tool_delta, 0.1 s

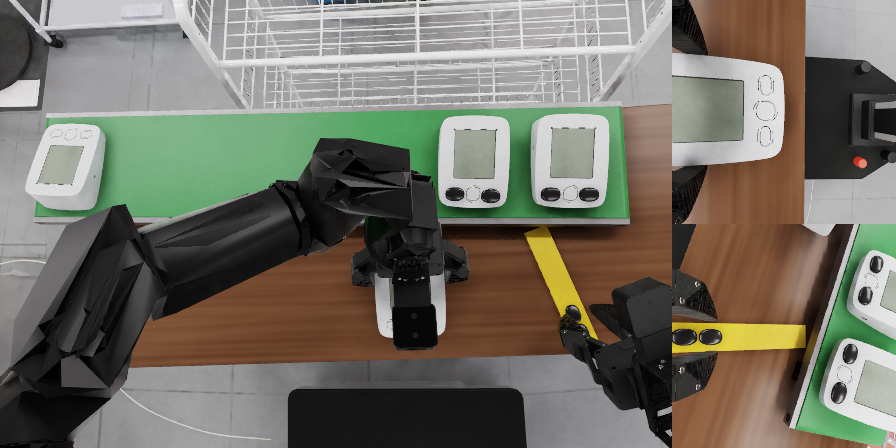R 236 817 24, -16 88 45, 94 0 33, 31. L 6 829 68, 0 98 -21, -100 0 -3, 96. Camera 905, -12 98 19, 99 12 0

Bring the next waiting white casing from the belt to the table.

R500500500500500500499 L498495512498500507489
